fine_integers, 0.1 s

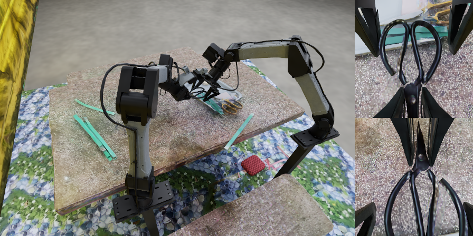R 350 24 108, -13 70 -71, 99 14 -4, 98. L 346 90 118, 8 -69 -72, -99 -12 1, 20. Camera -291 385 715, 64 -25 -73, -36 -93 0
35010,2372,10830,-16193,-18414,-6324,9776,34592,8958,11771,18983,-16700,7559,2034

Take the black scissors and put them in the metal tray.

35424,2236,10628,-16414,-18469,-6402,9502,34578,8944,11778,18969,-16694,7558,376
